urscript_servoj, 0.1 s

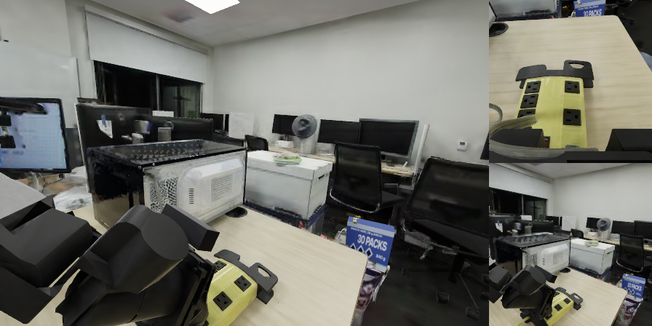R joints -49 121 78 1 -37 -26, 405 -328 63, 84 -4 -54, -7 -100 -4, 18. Camera 221 -533 377, 80 56 -22, 58 -81 6
servoj([-0.8479, 2.1203, 1.3670, 0.0111, -0.6500, -0.4625])
rq_move(193)

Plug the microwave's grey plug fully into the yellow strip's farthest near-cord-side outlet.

servoj([-0.8582, 2.0249, 1.4069, 0.0587, -0.7036, -0.4605])
rq_move(255)
